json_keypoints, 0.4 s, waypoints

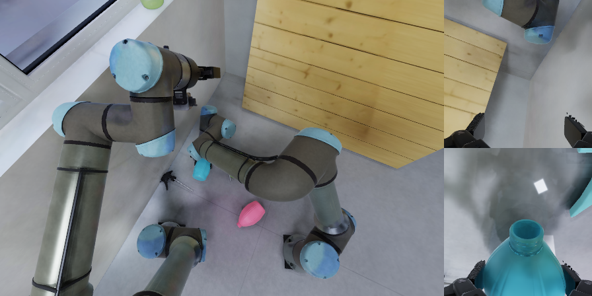R 363 182 46, -61 11 -79, -17 -99 0, 81. L 492 140 552, 70 -12 -70, 4 99 -13, 87. Camera 59 15 965, 41 7 -91, 9 -99 -4
{"right": {"points": [435.9, 169.0, 140.7, 371.4, 231.6, 46.5, 354.1, 131.8, 46.4]}, "left": {"points": [407.5, 154.7, 636.6, 493.8, 193.2, 545.3, 489.5, 87.1, 559.4]}}

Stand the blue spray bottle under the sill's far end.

{"right": {"points": [436.4, 168.6, 165.5, 368.7, 211.9, 71.1, 358.2, 151.0, 71.0]}, "left": {"points": [407.3, 154.8, 636.3, 493.6, 193.2, 545.0, 489.3, 87.1, 559.1]}}
